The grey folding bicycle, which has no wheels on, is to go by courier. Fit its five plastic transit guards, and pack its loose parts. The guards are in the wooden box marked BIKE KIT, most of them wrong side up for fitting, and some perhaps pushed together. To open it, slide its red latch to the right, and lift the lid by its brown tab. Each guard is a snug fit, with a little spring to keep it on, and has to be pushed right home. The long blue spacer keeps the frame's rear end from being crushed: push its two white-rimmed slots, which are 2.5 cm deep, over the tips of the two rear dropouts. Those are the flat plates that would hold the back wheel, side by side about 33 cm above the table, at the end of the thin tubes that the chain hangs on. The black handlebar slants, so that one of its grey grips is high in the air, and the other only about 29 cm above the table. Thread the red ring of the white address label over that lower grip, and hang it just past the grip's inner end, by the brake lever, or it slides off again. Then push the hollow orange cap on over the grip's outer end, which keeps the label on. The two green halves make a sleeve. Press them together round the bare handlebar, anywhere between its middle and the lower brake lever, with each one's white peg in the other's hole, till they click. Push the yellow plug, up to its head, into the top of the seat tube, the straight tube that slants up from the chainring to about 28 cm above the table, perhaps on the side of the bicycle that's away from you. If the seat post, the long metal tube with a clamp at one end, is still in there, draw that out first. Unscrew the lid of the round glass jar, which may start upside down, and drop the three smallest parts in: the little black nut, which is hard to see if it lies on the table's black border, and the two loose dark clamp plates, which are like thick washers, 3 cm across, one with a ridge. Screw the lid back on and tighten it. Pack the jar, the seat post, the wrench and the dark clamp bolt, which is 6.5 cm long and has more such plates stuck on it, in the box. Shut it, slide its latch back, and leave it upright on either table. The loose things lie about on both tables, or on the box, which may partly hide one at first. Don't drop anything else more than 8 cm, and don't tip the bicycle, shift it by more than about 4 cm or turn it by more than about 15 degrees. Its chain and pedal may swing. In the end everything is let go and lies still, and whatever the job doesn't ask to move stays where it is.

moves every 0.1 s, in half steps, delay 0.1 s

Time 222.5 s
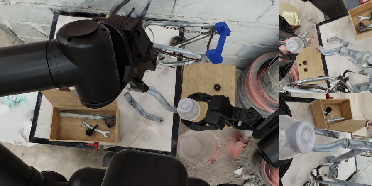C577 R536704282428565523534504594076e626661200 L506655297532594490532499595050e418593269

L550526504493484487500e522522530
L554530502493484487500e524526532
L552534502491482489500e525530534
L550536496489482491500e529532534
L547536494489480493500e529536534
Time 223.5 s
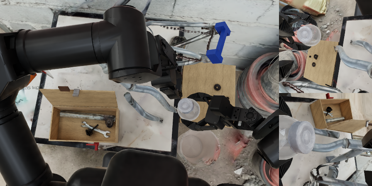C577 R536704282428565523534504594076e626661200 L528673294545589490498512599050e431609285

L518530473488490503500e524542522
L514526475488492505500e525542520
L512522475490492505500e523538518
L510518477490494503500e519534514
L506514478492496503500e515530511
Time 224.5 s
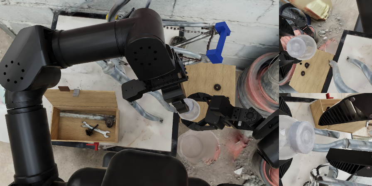C577 R536704282428565523534504594076e626661200 L532682285540590483487524596050e440623291

hold
hold
hold
L502506496500500498515
L504514496500500498515
L502514498500500500511
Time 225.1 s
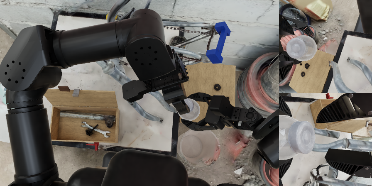C577 R536704282428565523534504594076e626661200 L533683284541589482488525596061e440623291

L504512500500498500509e498482496
L504514498502498500506e496478494
L498514502
L498510502
L500510502
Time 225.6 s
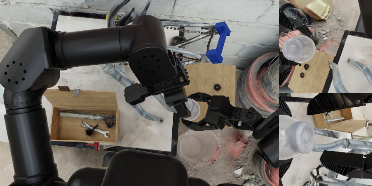C577 R536704282428565523534504594076e626661200 L534685283541589483487525596069e440622291

L502512502
L500512500e500490496
L500510498e500488496
L500508502
L500508502
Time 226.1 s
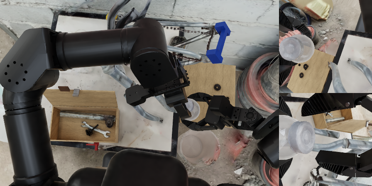C577 R536704282428565523534504594076e626661200 L535688283541589483487524596069e440621291

L502510498
L502510498
L500512498
L500512500
L500512498
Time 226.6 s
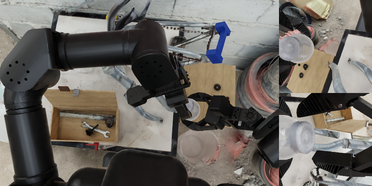C577 R536704282428565523534504594076e626661200 L535689283541589483487524596069e440622291

L502510498
L500508498
L500506500500500500460
L498504502500500500460
L498502502500500500460e500490496
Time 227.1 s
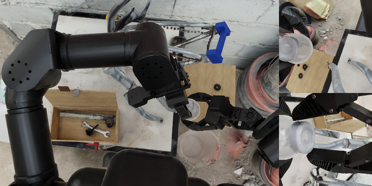C577 R536704282428565523534504594076e626661200 L536691282541589483487524596051e441623291

L498500500500500500460e500488496
L498500502502500502460
L498500500500500502460
hold
L500502500496490502490
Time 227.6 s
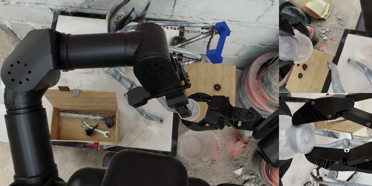C577 R536704282428565523534504594076e626661200 L536691282541590483487524596051e440621291

L500502500490478503490
L498500502488474505490
L498500502488476505490
L500500502490476505490
L500502502490474505490
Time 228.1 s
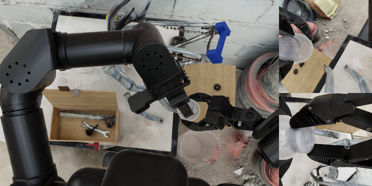C577 R536704282428565523534504594076e626661200 L536691282541589483466533588051e439619290

L498502502490474505490
L498500500488476505490
L498500500490476505490
L498502502490474505490
L498502500490476505490e488506503
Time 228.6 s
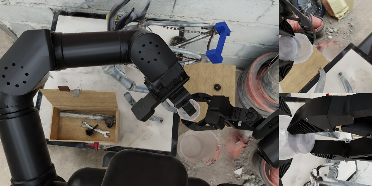C577 R536704282428565523534504594076e626661200 L536691282541590483445539573051e437617289

L498500500490476505490e488510503
L500502500488476505490
L500502500488474505490
L498502500488474505490
L498500500490476505490
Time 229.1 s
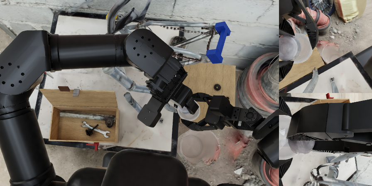C577 R536704282428566523534504594076e626661200 L536691282541590483428543554051e434618289

L498500500490476505490
L498500500490476505490
L498500500490476505490e484506501
L498500500490474505490e484508501
L500500500488474503490
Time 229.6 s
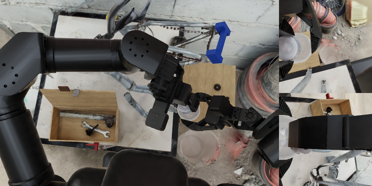C577 R536704282428565523534504594076e626661200 L536690282541590483415544531051e431617289

L500500500490476503490
L500502500490476505490
L498500500490476505490
L498500500490474505490
L498500500490474505490
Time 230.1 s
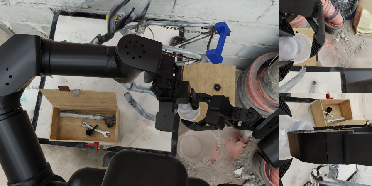C577 R536704282428565523534504594076e626661200 L536690282541590483409542505051e428617288

L498500500490476505490
L498500500490476505490
L500500502490476505490
L500500500490476505490
L498500500490476503490
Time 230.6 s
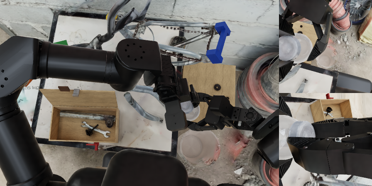C577 R536704282428565523534504594076e626661200 L536690282540590483409537480051e428615287

L498498502490476503490
L498498502490474505490
L500500500492474505490
L496492502496486504490
L492486503
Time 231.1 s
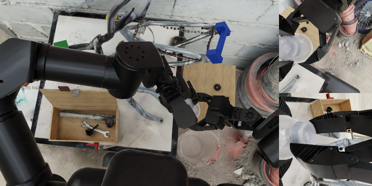C577 R536704282428565523534504594076e626661200 L536690282541590483414531459051e427613286

L494488504
L498494504
hold
hold
L496488504
L489478507
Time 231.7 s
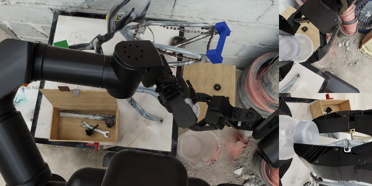C577 R535704282428565523534504594076e626661200 L534688282540590483414531459051e426612286

L489472507
L491472507
L491472507
L489470509
L495480508
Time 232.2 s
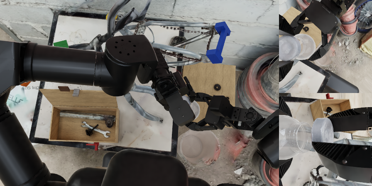C577 R536704282428565523534504594076e626661200 L531681283540590483414530459051e423611284

L502492506
hold
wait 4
R501500510502504502490e498508496
R509502535507512509490e491524485
R521510564515524517490e482546469
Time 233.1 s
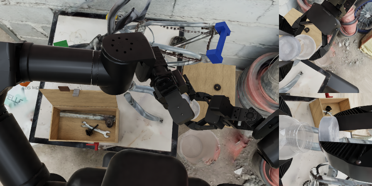C577 R536704286427563528537502593076e624665197 L531680284540590483414531459051e422610284

R538522583518536524490e470564453
R555540589520546526490e456576442
R574562582520552526490e443582433
R583586561518556524490e428582426
R584606533515558519490e414576421
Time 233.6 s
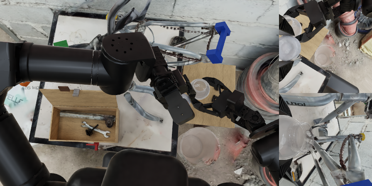C577 R553715308438538569573495568076e612682183 L531680284540590483414531459051e422610284

R570618502511556515490e404566422
R550622474507552513490e398554426
R526614454503544510490e397542434
R504600444501536508490e404528444
R490578445504528506490e417518455
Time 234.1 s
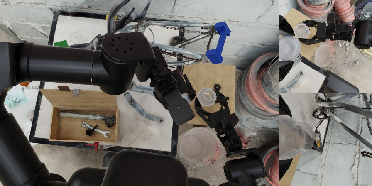C577 R566743303472527592596498529076e589696167 L531680284540590483414531459051e422610284

R484556455502520506490e436510469
R486532471500512504490e461504481
R493510489e485500493
hold
hold
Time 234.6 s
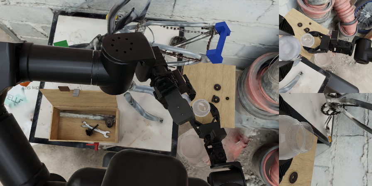C577 R563751296481526595598501519076e578698161 L531680284540590483414531459051e422610284

R500496500
R500496500
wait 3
R500508500
R500516500
R500526500
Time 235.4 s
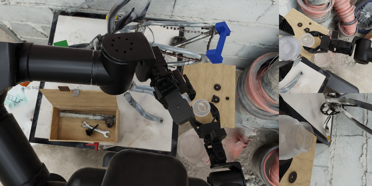C577 R564752296481525595598501519076e578698162 L531680284540590483414531459051e422610284

R498524500
R498522500
R498518500
R500514502
R500512502
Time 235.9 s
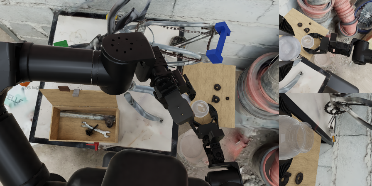C577 R563757296481526595598501519076e577700163 L531680284540590483414531459051e422610284

R498506500500500500519e512500505
R498502500500500500519e512498503
R498502500500498500517
R500504500498498500509
R503500488
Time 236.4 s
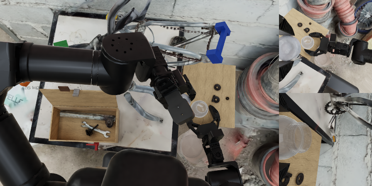C577 R563758296481525595598501519095e578700163 L531680284540590483414531459051e422610284

R504498478
R504496472
R506494472
R503496482
R503498484
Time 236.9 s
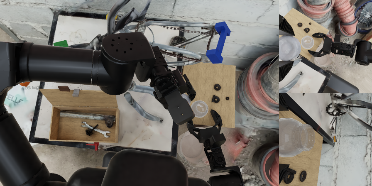C577 R564756291481526595598501520095e579697160 L531680284540590483414531459051e422610284

R503496482
R503498482
R503496484
R503496484
R503498484
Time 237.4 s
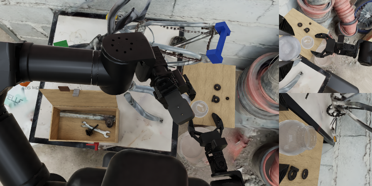C577 R565755287481526595598501520095e579694158 L531680284540590483414531459051e422610284

R503498486
R503498488
R503498490
R503498490
R503498490
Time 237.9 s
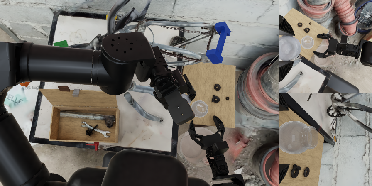C577 R566754284481526595598501520095e579692156 L531680284540590483414531459051e422610284

R501500490
R501500492
R500500494
R500498494
R503498492
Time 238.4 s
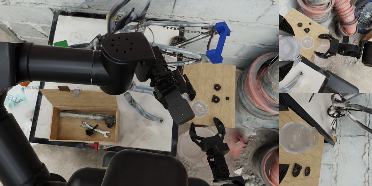C577 R566754282481526595598501519095e579691155 L531680284540590483414531459051e422610284

R503498490
R503498490
R501498492
R501500492
R501500492
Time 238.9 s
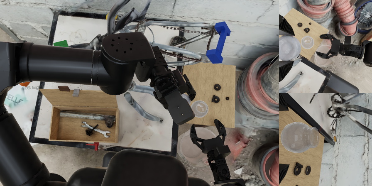C577 R566753280481526595598501520095e580689153 L531680284540590483414531459051e422610284

R502500494
hold
hold
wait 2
R498496504502494496500e508502505
R491486515505474482500e533500517
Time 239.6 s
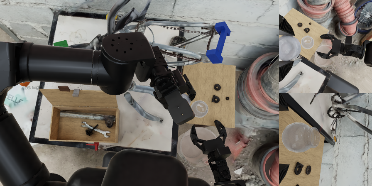C577 R566753280479525594598500522095e583688155 L531680284540590483414531459051e422610284

R486476529507452466500e567496535
R491470535508434450500e594488556
R497472532509420437500e609476573
R520478530506416424500e614462587
R550484528501420416500e609448595
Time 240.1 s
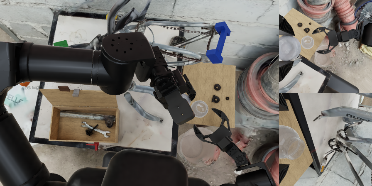C577 R563748286440543568554458573095e603683169 L531680284540590483414531459051e422610284

R580482534499428414500e595436598
R597472542499440416500e579432592
R603466544500454426500e558434579
R585462541501470442500e539446559
R556472528501484464500e521466536
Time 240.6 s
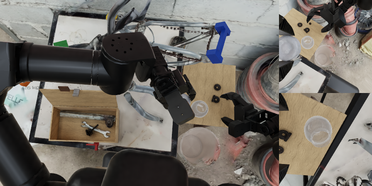C577 R586742294459583538476450584095e622669189 L531680284540590483414531459051e422610284

R521486514501494486500e507486515
R506496502
R502500500
hold
hold
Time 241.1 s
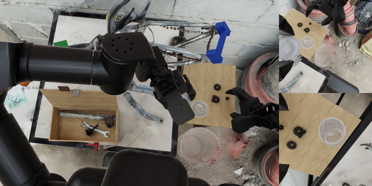C577 R589740296463585537471452583095e624666192 L531680284540590484414531459051e422610284

R502504502498502500500e500502502
R508512507496506498500e500506506
R517520511492512495500e497514510
R523528514488516495500e497520516
R525534518487520493500e494524522
R525538520485524493500e494528528
